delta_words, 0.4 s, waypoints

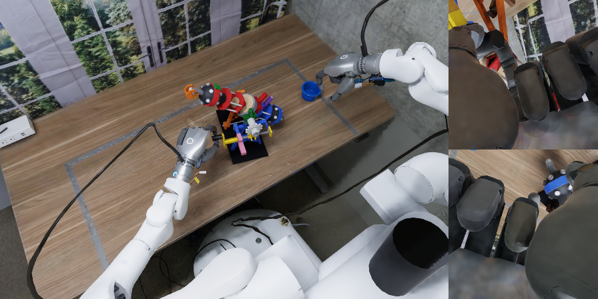R 327 808 669, 1 100 0, 37 0 -93, 37, tips -61 -130 237, -58 -177 237, -24 -130 145, -1 -129 144, 15 -131 138. L -25 908 562, 36 75 56, -23 -50 83, 15, tips -52 156 219, -53 180 219, -26 152 124, -7 162 127, 13 158 114. Camera 1093, 0 87 50, 100 0 0

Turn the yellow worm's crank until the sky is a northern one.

R right 0 tipaway 0 open 3t500500500i500501500r500500500l500500500 L right 3 up 1 near 10 tipaway 0 close 15t500500500i500500500m500500500
